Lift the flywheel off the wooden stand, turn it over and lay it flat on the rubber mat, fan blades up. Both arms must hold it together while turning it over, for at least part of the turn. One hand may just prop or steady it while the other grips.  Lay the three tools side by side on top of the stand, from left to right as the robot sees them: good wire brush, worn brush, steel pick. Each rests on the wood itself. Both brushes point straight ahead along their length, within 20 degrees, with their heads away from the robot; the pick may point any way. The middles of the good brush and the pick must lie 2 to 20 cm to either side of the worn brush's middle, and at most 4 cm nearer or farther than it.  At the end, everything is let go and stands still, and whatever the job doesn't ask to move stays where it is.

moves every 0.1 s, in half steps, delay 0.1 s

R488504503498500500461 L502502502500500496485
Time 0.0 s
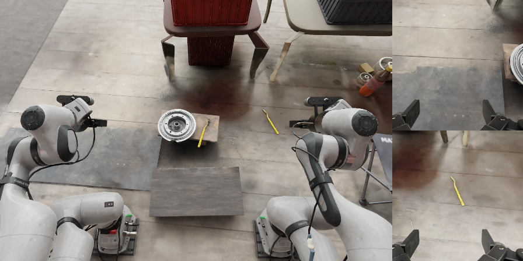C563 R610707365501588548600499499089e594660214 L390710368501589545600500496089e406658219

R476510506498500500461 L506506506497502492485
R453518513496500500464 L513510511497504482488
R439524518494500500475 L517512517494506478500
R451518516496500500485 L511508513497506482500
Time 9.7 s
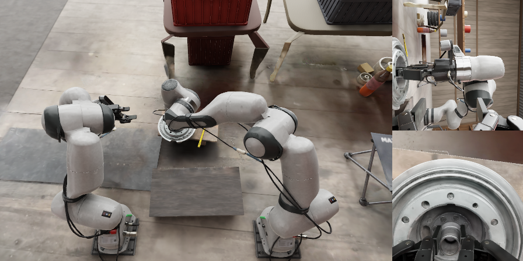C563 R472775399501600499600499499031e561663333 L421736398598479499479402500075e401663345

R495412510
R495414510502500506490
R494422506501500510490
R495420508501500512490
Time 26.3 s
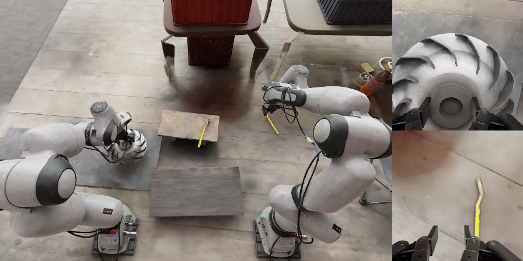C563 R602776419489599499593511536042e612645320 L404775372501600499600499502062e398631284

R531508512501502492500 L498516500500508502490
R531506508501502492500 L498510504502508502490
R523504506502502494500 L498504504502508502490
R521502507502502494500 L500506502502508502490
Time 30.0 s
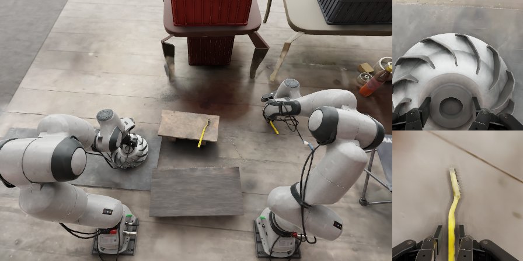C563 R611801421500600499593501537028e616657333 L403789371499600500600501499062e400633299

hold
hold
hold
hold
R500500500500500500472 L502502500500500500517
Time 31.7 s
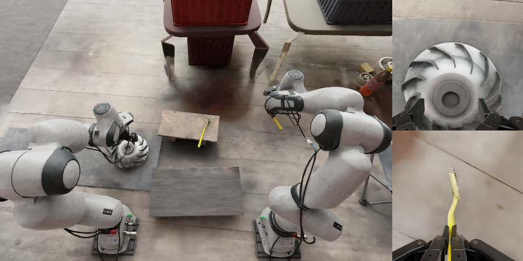C563 R611784422501600500593499537008e613649325 L404777375500600501600500499078e399631289

R500416494 L509426545
R498452496 L507446536
R498478498 L503468520
R498494500 L501482508
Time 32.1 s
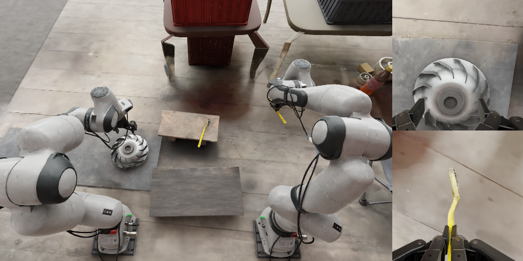C563 R611769421501600500593500537008e610643318 L406763384500600501600500499078e398631285

R500494500 L501482508
R500490500 L502484506
R498492498 L502490504
R498496498 L502492504
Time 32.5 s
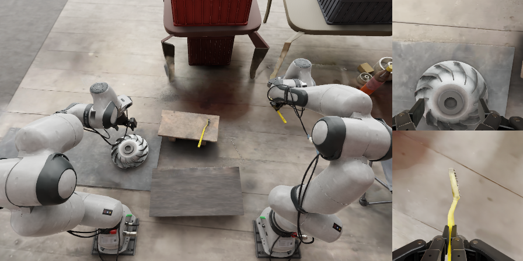C563 R612768422500600500593500537008e610643317 L406760386500600501600500499078e398631284

L500488506
L500488506
L500490504
hold
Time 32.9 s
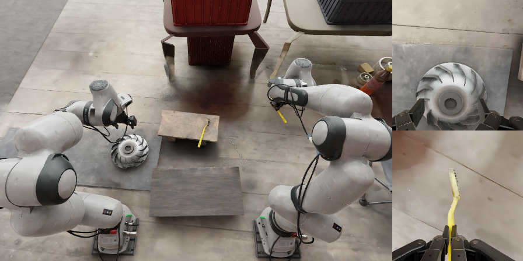C563 R612768421500600500593500537008e610643317 L406758387500600501600500499078e398631284

hold
L502502496
L502502496
hold
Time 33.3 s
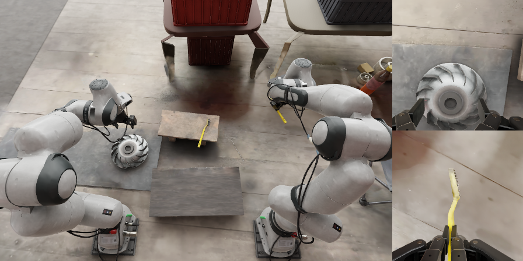C563 R611768421500600500593500537008e610643317 L406758387500600501600500499078e398631284

hold
hold
R486498499
R474500496500502500492
R447500494500506500492
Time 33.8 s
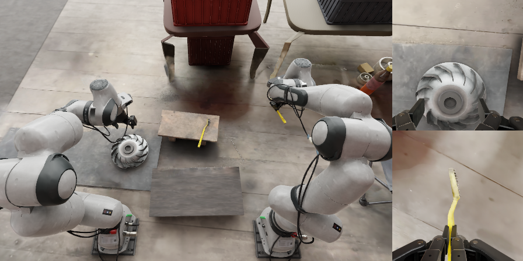C563 R610767421500600500593500537008e609642317 L406758387500600500600500499078e398631284

R433500491500508500492
R448500496
R451500493502504498492
R447502494502506500492
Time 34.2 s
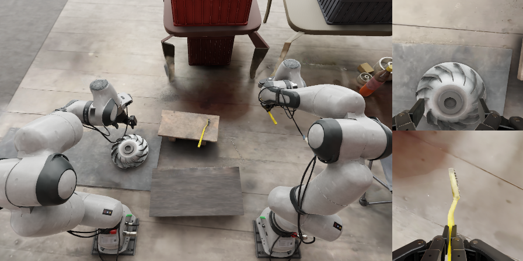C563 R598767420500600499594501533008e606641316 L406758387500600500600500499078e398631284

R425502491500506500492
R450500496
R458500497500506500492
R448502496500508500492
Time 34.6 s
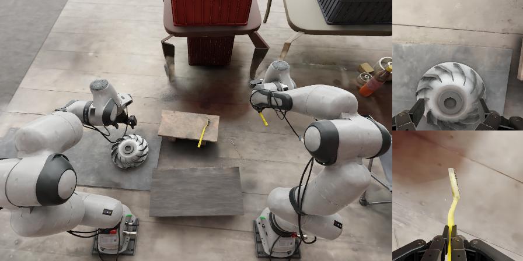C563 R587767418500600499595501530008e602641316 L406758387500600500600500499078e398631284

R421502492500506500492
R447502494
R460502497502504498492
R452502495502506498493
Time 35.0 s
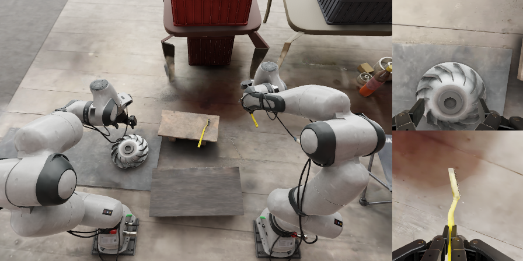C563 R575768416499600499596501526008e599641316 L406758387500600500600500499078e399631284

R421502492502506498492
R448502496
R460502501500506500492
R450504500500508500492
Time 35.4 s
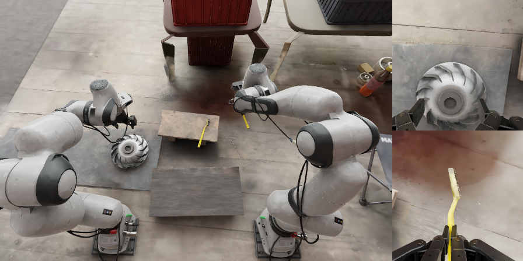C563 R563767414500600500597500523008e596641317 L406758387500600501600500499078e399631284

R423504493500506500492
R447500494
R458500499500504500492
R448502500500506500492
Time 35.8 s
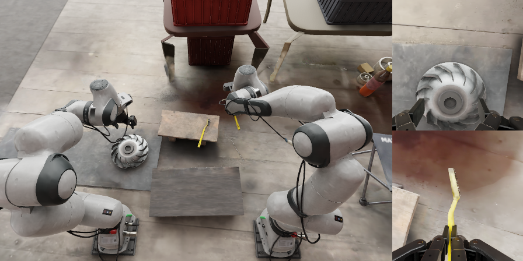C563 R551768413500600500598500519008e594642318 L406758387500600501600500499078e399631284

R423504493500506498492
R450502496
R458502499500506498492
R448502500500508500492
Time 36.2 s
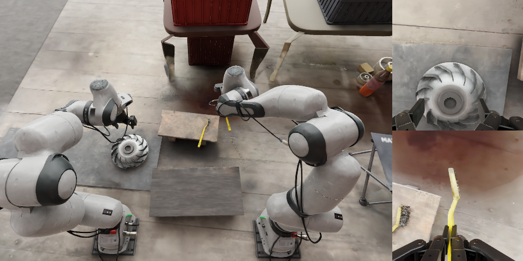C563 R539768411500600500599500516008e591643320 L406758387500600501600500499078e399631284

R423504493500506500492e467512514
R448500496e472508508
R456502499500504500492
R448502500500508500492
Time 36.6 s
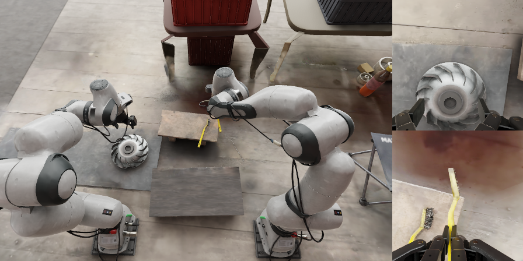C563 R528768410500600500599500512008e586645322 L406758387500600501600500499078e399631284

R423504495500508500492
R448502496
R458502499500504498492
R450504500500506498492
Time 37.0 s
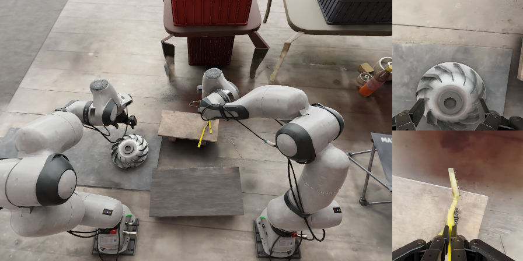C563 R516768408499600500600501508008e582647325 L406758387500600501600500499078e399631284

R421504496500506498492
R448502498
R458502501500504498492
R450506500502506500492
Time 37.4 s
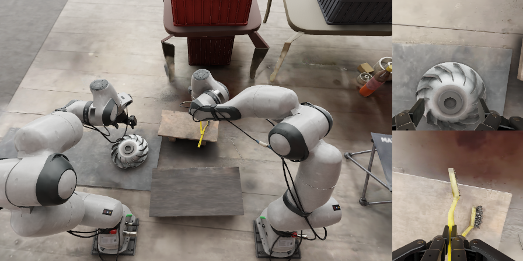C563 R504768407500600499600500505008e577651328 L406758387500600501600500499078e399631284

R423508493502506500492
R433518495500506498492
R456522503500506498492
R466526504
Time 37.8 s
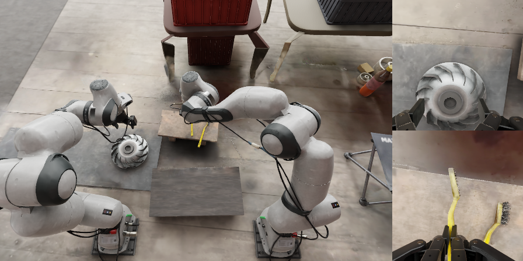C563 R491770405500600499600500500008e573655330 L406758387500600501600500499078e399631284

R480516501
R490516503
R496520506
R492526505
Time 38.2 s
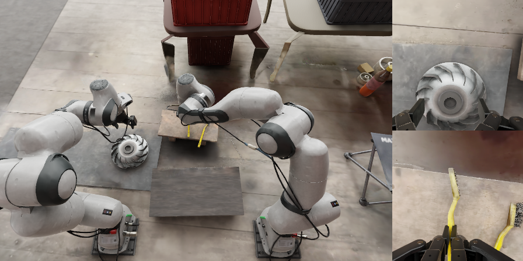C563 R488774405500600499600500500008e570658332 L406758387500600501600500499078e399631284

R492522505
R494516504502502500492
R498510504
R498512504
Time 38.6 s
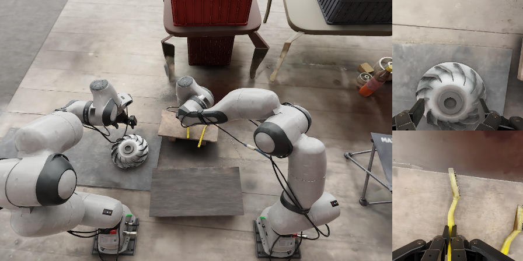C563 R487777405500600499600500499008e569660334 L406758387500600501600500499078e399631284

R498514502
R498518504
R498514504
R500506504
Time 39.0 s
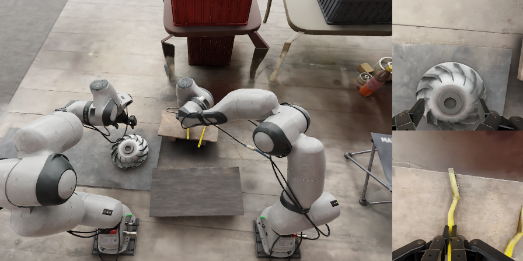C563 R487779405500600499600500499008e569660334 L406758387500600501600500499078e399631284

hold
hold
hold
R498502502500500498523 L500500500500500500460
R498502502500500498522 L500500500500500500460
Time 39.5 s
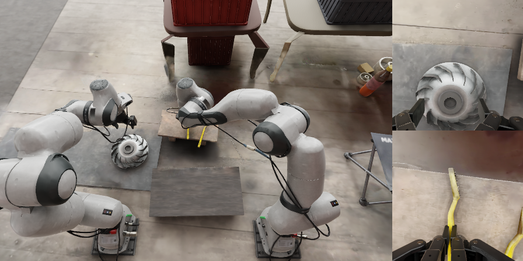C563 R487780405500600500600500499008e569661334 L406758387500600501600500499077e399631284

R500502502500500500521 L500500500500500500460
R500502502500500500511 L500500500500500500463
R502490500 L500500500500500500472
R500478500 L500500500500500500481
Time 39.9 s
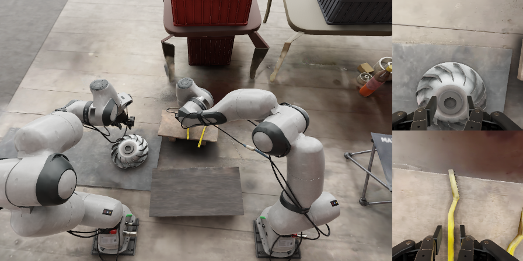C563 R487780405500600500600500499030e569661334 L406758387500600501600500499043e399631284

R510460495 L512500501500500500490
R519450489498498500500 L524500502
R543456479498492500500 L550500502500504500500
R556466470500488500500 L567500505
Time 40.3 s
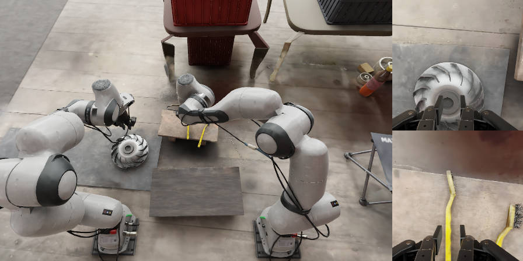C563 R489772405501600500600499500030e571657331 L410758387499600501600501498028e399631284

R544482475500492502500 L555500506498502498500
R544492475500492502500 L551502506498504498500
R554498472498490502500 L554500504
R570498469498488502500 L576500503500504500500
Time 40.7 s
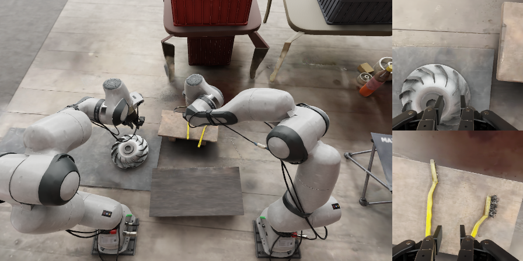C563 R499768400501600500600499508030e576649325 L421758388500600501600500495028e401631286

R545496479500492502500 L550500504
R538496477500492500500 L542502505498502500500
R546500473500490500500 L551500506498504500500
R572498467500490502500 L577500505498506498500
